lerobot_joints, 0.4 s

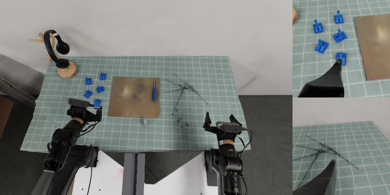R joints -5 0 2 4 21 -1, 175 -308 199, 93 -8 -35, -8 -100 0, 100. L joints -7 32 -16 2 29 3, 201 280 191, 74 -7 -67, -15 -99 -7, 85. Camera -39 16 910, 38 1 -92, 3 -100 0
{"right_j1.pos": -4.6, "right_j2.pos": 0.4, "right_j3.pos": 2.2, "right_j4.pos": 4.0, "right_j5.pos": 20.8, "right_j6.pos": -0.7, "right_grip.pos": 100, "left_j1.pos": -7.4, "left_j2.pos": 32.5, "left_j3.pos": -15.7, "left_j4.pos": 2.2, "left_j5.pos": 28.6, "left_j6.pos": 2.8, "left_grip.pos": 85}

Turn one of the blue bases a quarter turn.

{"right_j1.pos": -4.6, "right_j2.pos": 0.4, "right_j3.pos": 2.2, "right_j4.pos": 4.0, "right_j5.pos": 20.8, "right_j6.pos": -0.7, "right_grip.pos": 100, "left_j1.pos": -3.1, "left_j2.pos": 60.2, "left_j3.pos": -30.6, "left_j4.pos": 1.1, "left_j5.pos": 34.7, "left_j6.pos": 6.4, "left_grip.pos": 27}
